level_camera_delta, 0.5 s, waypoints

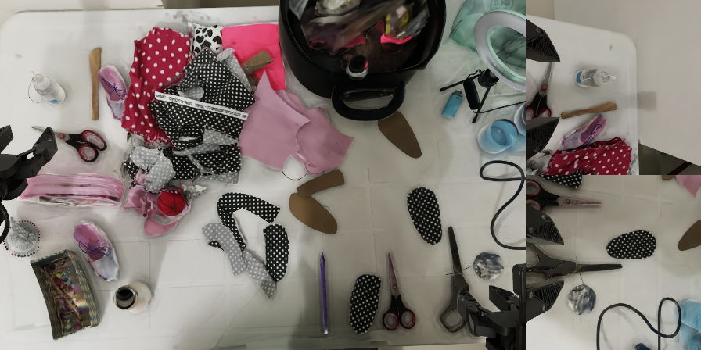R 369 914 -33, -2 92 38, 100 -1 7, 43. L -399 879 239, 3 71 70, 100 -1 -3, 66. Camera 1029, 0 98 19, 100 0 0

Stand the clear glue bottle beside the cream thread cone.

R500500500500500500501 L477539571501501501499
